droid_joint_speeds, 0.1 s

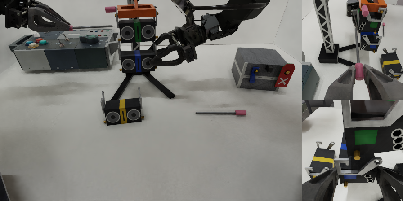R joints 14 36 20 -98 -69 37, 346 4 112, -16 92 -36, 99 17 -2, 54. L joints 19 16 30 114 -79 -43, 361 222 191, 16 -90 -40, -99 -16 -1, 11. Camera -108 0 315, 79 2 -61, 1 -100 -2

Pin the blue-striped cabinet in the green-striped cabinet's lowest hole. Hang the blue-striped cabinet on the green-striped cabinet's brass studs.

[-0.04, 0.05, -0.17, -0.21, -0.14, 0.10, 0.81, 0.00, 0.00, 0.00, 0.00, 0.00, 0.00, 0.94]
